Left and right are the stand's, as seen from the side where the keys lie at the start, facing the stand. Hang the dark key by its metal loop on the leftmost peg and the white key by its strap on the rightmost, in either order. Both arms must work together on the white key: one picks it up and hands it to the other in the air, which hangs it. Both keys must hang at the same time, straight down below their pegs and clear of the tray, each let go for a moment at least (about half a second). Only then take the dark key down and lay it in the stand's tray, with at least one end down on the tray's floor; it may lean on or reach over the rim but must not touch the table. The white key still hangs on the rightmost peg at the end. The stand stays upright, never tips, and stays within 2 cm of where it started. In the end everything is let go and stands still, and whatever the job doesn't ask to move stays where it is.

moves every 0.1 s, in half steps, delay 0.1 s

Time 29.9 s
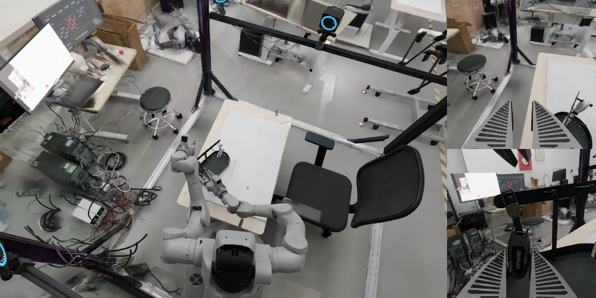C559 R468854423438525574578516560042e585793322 L455812450508566575600496492035e465797328

R500508502
R498506502
R498502500500500500530
R498500500500500500530
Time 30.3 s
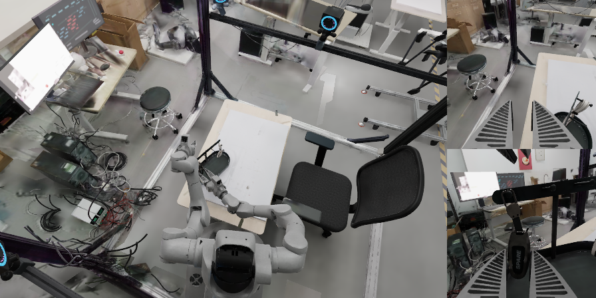C559 R468856424438525574578516560047e584794321 L455812450508566575600496492035e465797328

R500500500500500500518
hold
hold
hold
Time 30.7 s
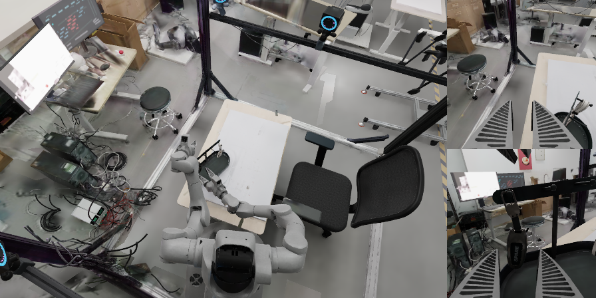C559 R468856423438525574578516560069e584794321 L455812450508566575600496492035e465797328

hold
hold
hold
hold
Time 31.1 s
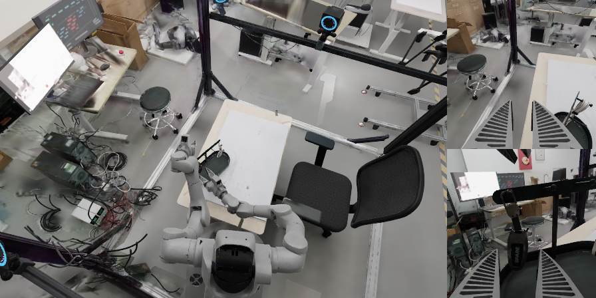C559 R468856423438525574578516560069e584794321 L455812450508566575600496492035e465797328

hold
hold
hold
hold
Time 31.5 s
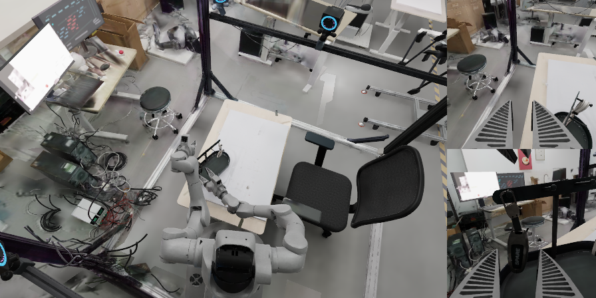C559 R468856423438525574578516560069e584794321 L455812450508566575600496492035e465797328

hold
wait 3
R496496502
R493494507498498498500
R489494507496498496500
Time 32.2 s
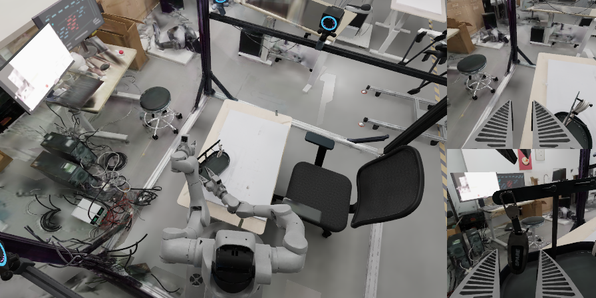C559 R468856424438525574578516560069e584794322 L455812450508566575600496492035e465797328

R486490505496496496500
R494492504
R500494504
hold
